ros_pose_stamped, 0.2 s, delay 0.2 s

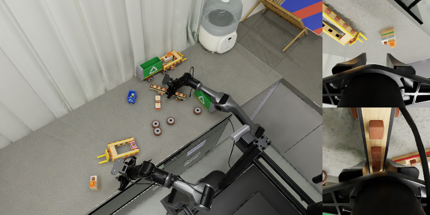R 570 -76 49, 40 31 -86, -55 84 4, 31. L 224 471 206, 54 39 -75, -58 81 0, 41. Camera -135 486 1302, 43 -30 -85, -58 -81 0
right_pose: {position: {x: 0.5704, y: -0.0757, z: 0.0491}, orientation: {x: -0.270, y: 0.927, z: 0.094, w: 0.244}}
right_gripper: {position: 0.0313}
left_pose: {position: {x: 0.2243, y: 0.4706, z: 0.2057}, orientation: {x: -0.285, y: 0.890, z: 0.108, w: 0.340}}
left_gripper: {position: 0.0413}

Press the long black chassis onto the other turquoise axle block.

right_pose: {position: {x: 0.5711, y: -0.0818, z: 0.0474}, orientation: {x: -0.296, y: 0.920, z: 0.078, w: 0.246}}
right_gripper: {position: 0.0000}
left_pose: {position: {x: 0.2242, y: 0.4706, z: 0.2057}, orientation: {x: -0.285, y: 0.890, z: 0.108, w: 0.340}}
